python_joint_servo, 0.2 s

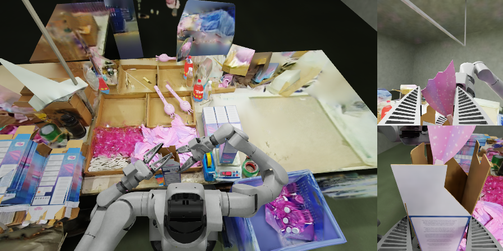R joints -39 -54 -22 -142 41 -53 69, 268 51 278, -24 78 -58, 96 29 0, 104. L joints 156 26 -38 -159 -50 -20 -40, 265 98 425, 65 -74 20, -76 -65 4, 62. Camera -173 9 1280, 56 -2 -82, 0 -100 3
right.servo_j([-0.684, -0.947, -0.382, -2.476, 0.709, -0.929, 1.212])
right.gripper.move(0.104)
left.servo_j([2.721, 0.452, -0.656, -2.772, -0.866, -0.353, -0.692])
left.gripper.move(0.062)

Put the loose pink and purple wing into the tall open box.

right.gripper.move(0.098)
left.servo_j([2.721, 0.451, -0.657, -2.771, -0.865, -0.355, -0.694])
left.gripper.move(0.059)
